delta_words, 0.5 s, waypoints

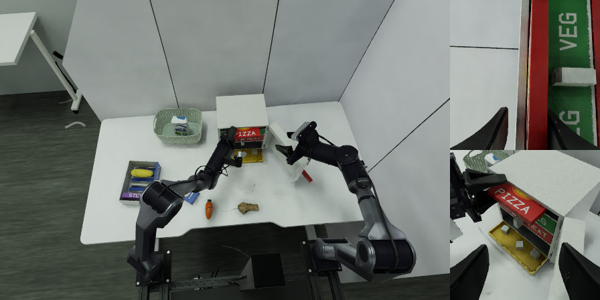R 188 759 448, -64 51 57, 67 0 74, 59. L 16 844 541, 43 -2 90, 1 100 1, 28. Camera 1038, -2 88 48, 100 2 0

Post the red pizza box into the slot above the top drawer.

R right 0 open 1 L left 11 down 6 near 26 tipnear 1
